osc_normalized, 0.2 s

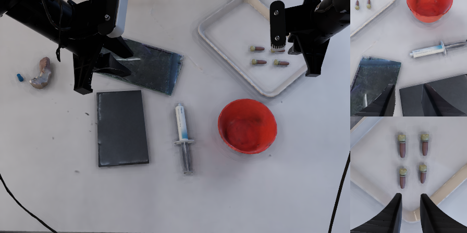R 445 -261 89, 25 5 -97, 97 0 25, 18. L 343 67 160, 2 -63 -78, -99 6 -8, 28. Camera 4 8 704, 41 -5 -91, 2 -100 6

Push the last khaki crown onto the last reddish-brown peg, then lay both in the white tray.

done
